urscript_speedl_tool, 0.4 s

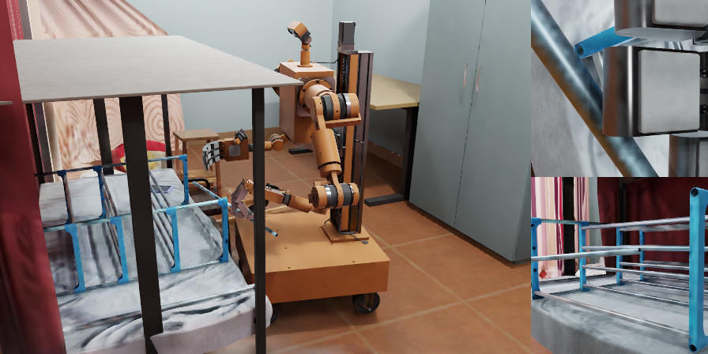R -180 748 2458, 23 -12 -97, 56 -80 23, 114, tips -130 -31 146, -226 -161 109, -204 -194 105, -175 -219 94. L -88 835 1832, -25 96 -9, -60 -23 -76, 0, tips -139 68 119, -121 92 110, -67 84 91, -45 108 82. Base. Camera 964, 0 34 94, 100 0 0

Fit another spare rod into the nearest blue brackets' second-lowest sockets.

speedl(in_tool([0.000, 0.000, 0.000, 0.00, 0.00, 0.00]), a=5) # right
rq_move(1) # right
set_thumb([0.000, 0.000, 0.000]) # right
set_index([0.000, 0.000, 0.000]) # right
set_middle([0.000, 0.000, 0.000]) # right
set_ring([0.000, 0.000, 0.000]) # right
speedl(in_tool([-0.020, -0.008, 0.006, -0.08, 0.07, 0.14]), a=5) # left
rq_move(255) # left
set_thumb([0.000, 0.000, 0.000]) # left
set_index([0.000, 0.000, 0.000]) # left
set_middle([0.000, 0.000, 0.000]) # left
set_ring([0.000, 0.000, 0.000]) # left
set_base([0.000, 0.000, -0.009])
